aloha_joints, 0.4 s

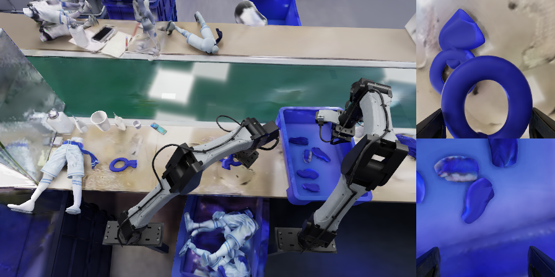R joints -19 118 110 -84 0 -92, 368 -436 153, -2 1 -100, 96 -29 -2, 70. L joints -57 141 134 -83 -12 -16, 291 -68 85, 17 12 -98, -63 -75 -20, 67. Camera -107 48 922, 50 1 -87, 3 -100 1
[-0.987, 2.466, 2.331, -1.440, -0.205, -0.285, 0.68, -0.331, 2.054, 1.927, -1.462, -0.003, -1.609, 0.71]

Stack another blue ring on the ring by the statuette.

[-0.988, 2.454, 2.324, -1.439, -0.201, -0.287, 0.26, -0.327, 2.057, 1.925, -1.461, -0.004, -1.607, 0.72]
